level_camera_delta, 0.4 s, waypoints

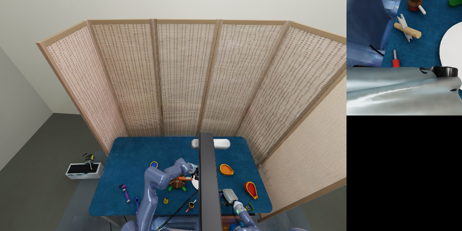R 352 1213 322, -52 84 -14, -25 1 97, 27, tips -33 85 129, -32 133 132, -28 83 92, -42 84 79, -72 97 93. L 195 1062 417, 57 49 -66, 28 65 71, 13, tips 16 86 121, 13 122 123, 15 85 84, 29 85 71, 58 99 87. Camera 1302, 0 72 70, 100 0 0

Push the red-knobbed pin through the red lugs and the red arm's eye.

R516546477517484499499t500501500 L500500500500500500487t500500500i500500500
